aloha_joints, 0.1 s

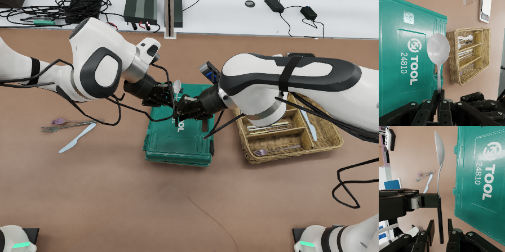R joints 44 4 2 -131 76 147 -17, 369 -5 242, -3 71 -70, 2 -70 -71, 26. L joints 23 29 -73 -125 -21 164 -19, 411 13 243, -2 -71 -71, 2 -71 71, 9. Camera -2 2 903, 45 -5 -89, 0 -100 6
[0.398, 0.512, -1.277, -2.183, -0.365, 2.854, -0.327, 0.10, 0.762, 0.071, 0.041, -2.278, 1.328, 2.567, -0.290, 0.29]

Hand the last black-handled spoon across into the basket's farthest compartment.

[0.398, 0.512, -1.277, -2.183, -0.365, 2.854, -0.327, 0.00, 0.764, 0.080, 0.045, -2.273, 1.339, 2.577, -0.299, 0.29]
